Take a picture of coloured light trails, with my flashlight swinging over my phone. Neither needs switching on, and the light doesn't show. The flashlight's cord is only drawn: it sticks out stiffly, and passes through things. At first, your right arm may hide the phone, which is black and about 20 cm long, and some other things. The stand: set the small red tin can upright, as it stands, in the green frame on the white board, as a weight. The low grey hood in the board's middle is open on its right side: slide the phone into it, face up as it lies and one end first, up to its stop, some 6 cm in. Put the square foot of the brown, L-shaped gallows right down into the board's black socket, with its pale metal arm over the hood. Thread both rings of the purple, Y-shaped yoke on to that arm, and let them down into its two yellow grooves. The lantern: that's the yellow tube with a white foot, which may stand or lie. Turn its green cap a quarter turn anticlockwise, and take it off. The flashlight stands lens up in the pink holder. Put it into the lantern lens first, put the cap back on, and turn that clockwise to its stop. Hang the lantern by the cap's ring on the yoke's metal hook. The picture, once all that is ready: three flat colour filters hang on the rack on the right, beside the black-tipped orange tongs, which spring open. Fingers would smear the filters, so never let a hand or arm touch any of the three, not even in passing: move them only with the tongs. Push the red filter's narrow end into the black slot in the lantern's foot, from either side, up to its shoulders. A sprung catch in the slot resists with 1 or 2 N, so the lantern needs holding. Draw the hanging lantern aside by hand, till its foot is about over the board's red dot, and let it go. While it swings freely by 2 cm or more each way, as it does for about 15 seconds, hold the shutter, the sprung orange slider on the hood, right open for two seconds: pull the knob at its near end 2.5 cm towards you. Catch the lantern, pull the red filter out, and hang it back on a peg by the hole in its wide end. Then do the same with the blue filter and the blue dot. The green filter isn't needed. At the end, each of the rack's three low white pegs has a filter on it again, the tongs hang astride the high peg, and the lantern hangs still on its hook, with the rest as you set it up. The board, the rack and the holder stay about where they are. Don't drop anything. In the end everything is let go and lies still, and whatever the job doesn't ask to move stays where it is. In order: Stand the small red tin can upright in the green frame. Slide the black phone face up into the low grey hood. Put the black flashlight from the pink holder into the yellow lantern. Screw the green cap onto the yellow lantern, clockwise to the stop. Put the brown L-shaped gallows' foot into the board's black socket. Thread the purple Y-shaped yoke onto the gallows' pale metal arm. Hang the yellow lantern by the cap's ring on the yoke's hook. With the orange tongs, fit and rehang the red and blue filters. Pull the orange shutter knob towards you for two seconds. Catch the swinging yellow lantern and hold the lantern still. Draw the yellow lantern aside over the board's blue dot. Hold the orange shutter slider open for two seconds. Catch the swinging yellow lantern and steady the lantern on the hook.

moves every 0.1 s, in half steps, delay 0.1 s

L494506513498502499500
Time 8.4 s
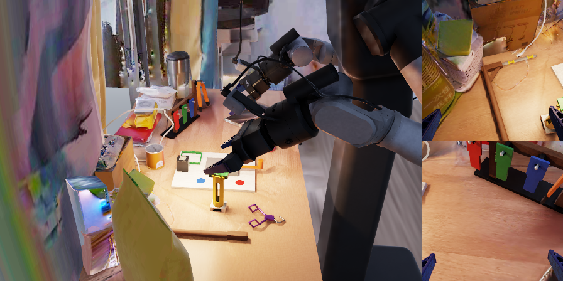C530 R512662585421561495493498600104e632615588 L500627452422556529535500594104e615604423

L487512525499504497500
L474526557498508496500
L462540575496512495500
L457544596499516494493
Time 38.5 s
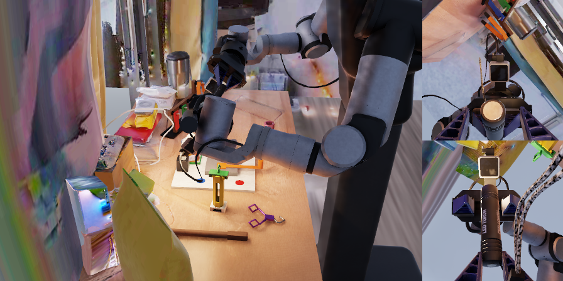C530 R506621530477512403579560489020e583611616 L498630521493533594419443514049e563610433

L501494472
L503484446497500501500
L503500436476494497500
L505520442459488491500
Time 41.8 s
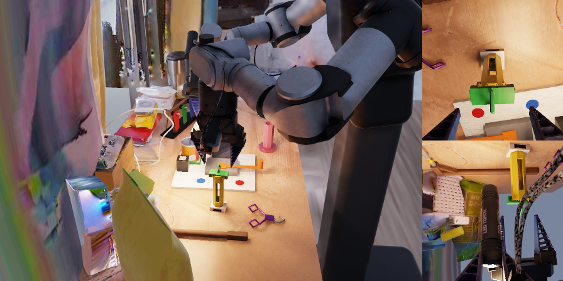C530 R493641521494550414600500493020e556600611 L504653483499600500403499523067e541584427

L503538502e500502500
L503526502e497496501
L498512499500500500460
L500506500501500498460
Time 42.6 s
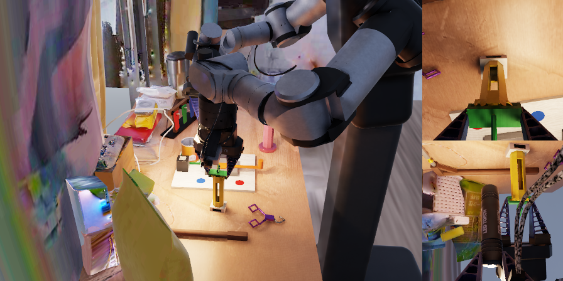C530 R493641521494550414600500493020e556600611 L504661483500600500403500523048e542586428

hold
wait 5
L502502501500488500490
L502502501500476500490
L503502502500456500490
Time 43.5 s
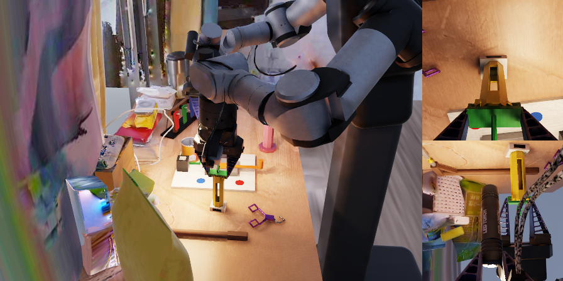C530 R493641521494550414600500493020e556600611 L504661483500600500401500517048e542586428

L503502502500442500490
L503502502501438498490
L503502502501436498490
L504502500500434500490
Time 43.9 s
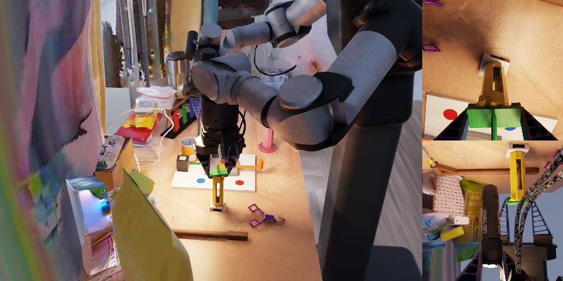C530 R493641521494550414600500493020e556600611 L504661483500600500403500474048e543588428

L506502501500434500490
L505502503501436498490
L505502503501436498490
L503502502500436500490e502504501
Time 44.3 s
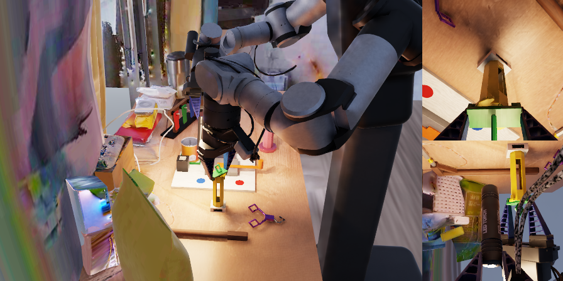C530 R493641521494550414600500493020e556600611 L504661483500600500428500431048e545591428

L503502502500436500490e499500502
L503502502500438500490
L504502505500438500490
L504502505501448498490
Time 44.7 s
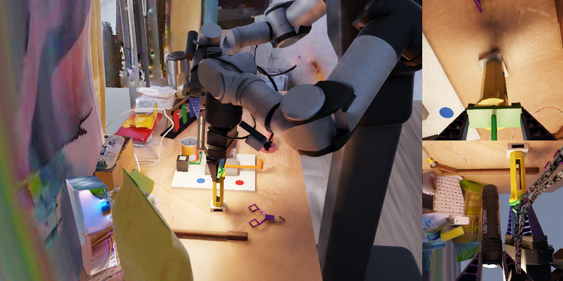C530 R493641521494550414600500493020e556600611 L504661483499600500469500405048e545593429

L503502502501458498490
L502502501501470498490
L503502502501484498490
L503502502500492500490
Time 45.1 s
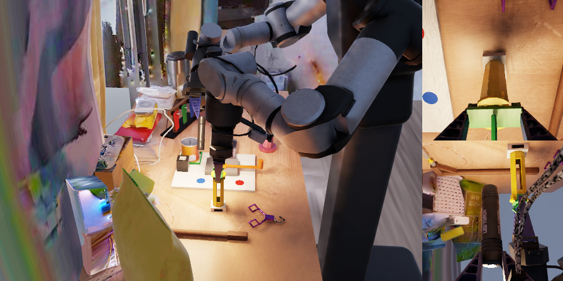C530 R493641521494550414600500493020e556600611 L504661483500600500496500400048e546595431

hold
hold
hold
hold
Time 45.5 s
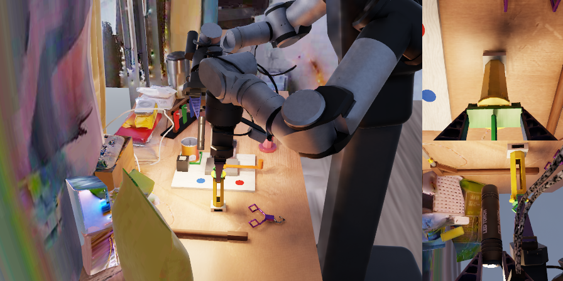C530 R493641521494550414600500493020e556600611 L504661483499600500499500400048e546595431

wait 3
L503496502
L503492502
L500478500
L497468501
L490462489
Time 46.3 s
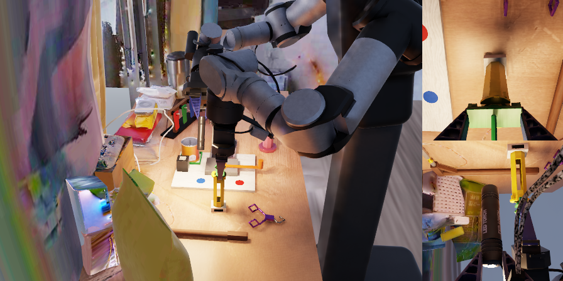C530 R493641521494550414600500493020e556600611 L506660483501600500499500400048e546595431

L489460479
R504498490501502498490 L477462450
R507498481503502499490 L469468429
R519494458507500500490 L470474427
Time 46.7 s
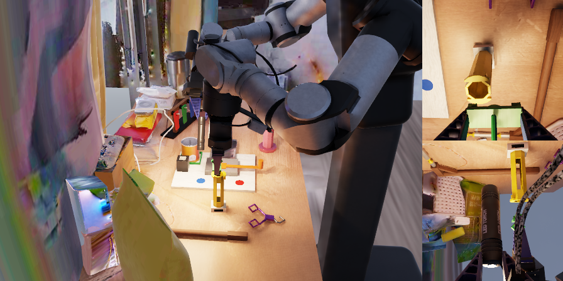C530 R493641520493551414600500492020e556600611 L503652476500600500498500400048e546590427

R528490440510500499490 L475478437e508454460
R535482425511498502490 L482486458e504458472
R536484423513500501490 L486490470
R535482421513500501490 L495494490
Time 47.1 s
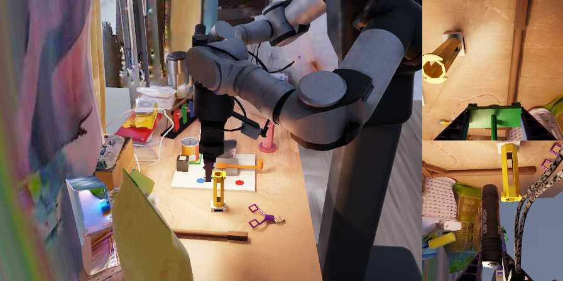C530 R498639508493558419600499490020e554598610 L499648465500600500499500400048e547583420

R536482419512498500490 L496496495
R532486423509498501490
R525492430509498501490 L497498501e495478492
R513500449 Le495476492
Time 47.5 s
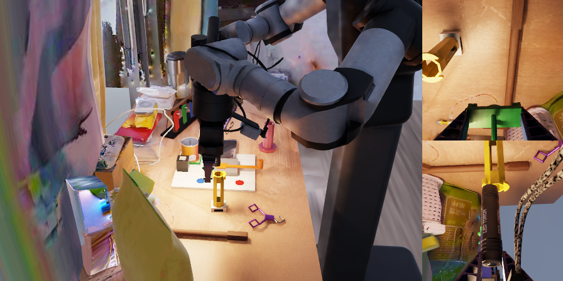C530 R504637494492565424599500489020e548596604 L498648464500600500499500400048e548582419

R504504463e493510465 L497496498
R498508485e500510481
R499500494 L498498499
L498498499
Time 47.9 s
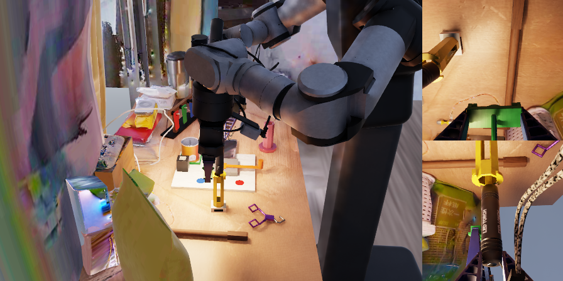C530 R505638487493566425600500490020e546597599 L498648464500600500499500400048e547579418

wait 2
R498502503
R499504506499502502490
R499504506
R502504504
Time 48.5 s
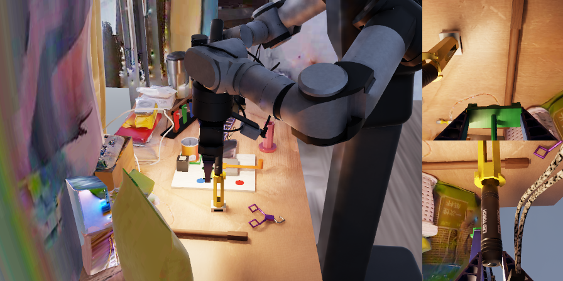C530 R505638488492566425599500490020e547597599 L498648464500600500499500400048e547579418

R502506504
R502506504
R502506501504500500490
R501506498510500499490
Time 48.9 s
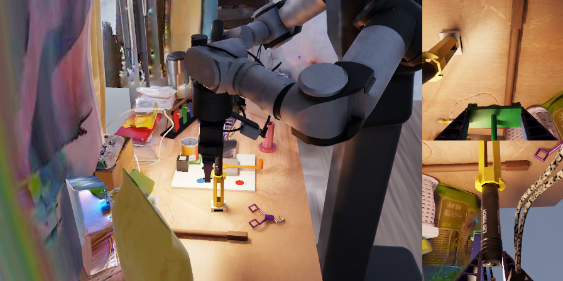C530 R505639489492566425599501489020e547598600 L498648464500600500499500400048e547579418

R503500492514498500490
R501498487515498498490
R500498486515498498490
R501500491509500501490
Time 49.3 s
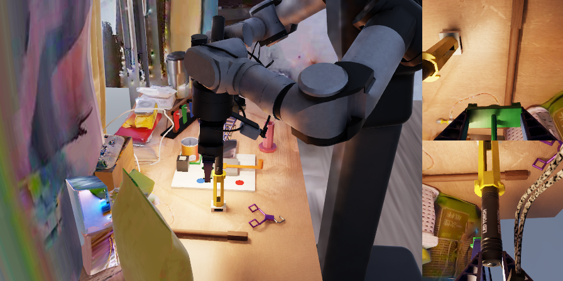C530 R505640488492573432599500489020e544594597 L498648464500600500499500400048e547579418

R501500491509500501490
R502504489513498499490
R501500484513498499490
R499502490510500499490
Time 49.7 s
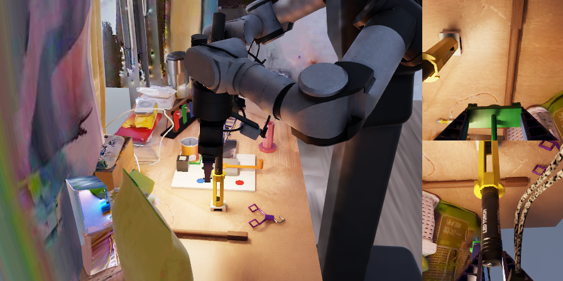C530 R505640487493579439599500489020e540591592 L498648464500600500499500400048e547579418

R501504491509500501490
R502506489510500499490
R501504487513498499490
R499504490510498499490
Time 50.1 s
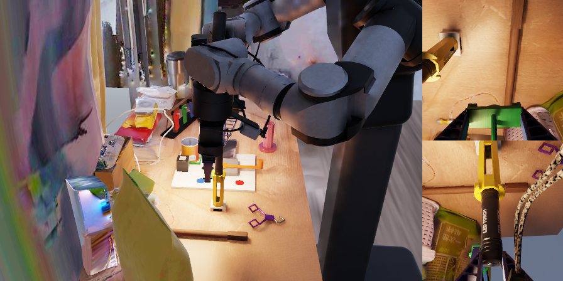C530 R504641485494583445599500489020e538589588 L498648464500600500499500400048e547579418

R501502494
hold
hold
hold
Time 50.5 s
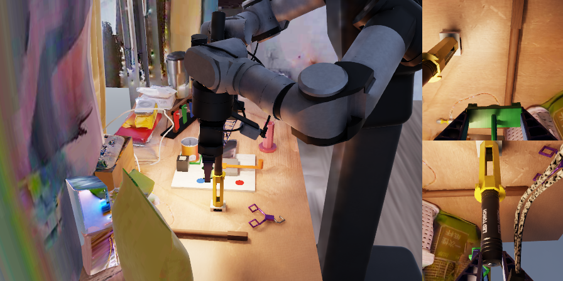C530 R504641484494585447599501490020e536587584 L498648464500600500499500400048e547579418

R501508494506500499490
R502516489510500499490
R500530493507500500490
R498542499
R499550502
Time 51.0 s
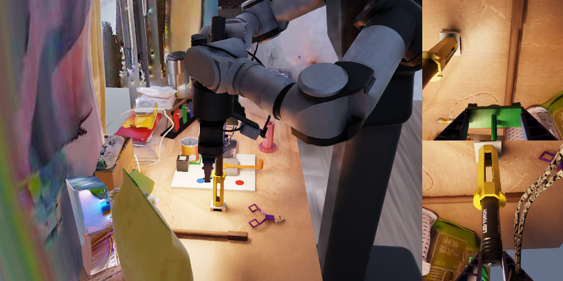C530 R504645483495587451599500490020e536587581 L498648464500600500499500400048e547579418

R501550498
R501544498
R502540501
R500530500
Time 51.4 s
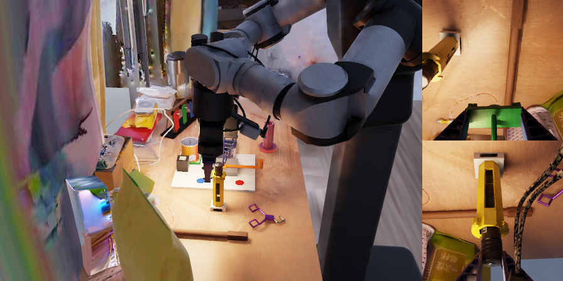C530 R504654483495587451599500490020e538591580 L498648464500600500499500400048e547579418

R500524500
R501510498
R502504501e496494502
Re496492502
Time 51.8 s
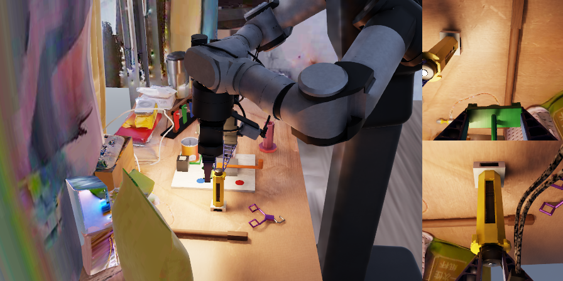C530 R504658483495587451599500490020e539592579 L498648464500600500499500400048e547579418

hold
hold
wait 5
R500500500500500500515
R500500500500500500515
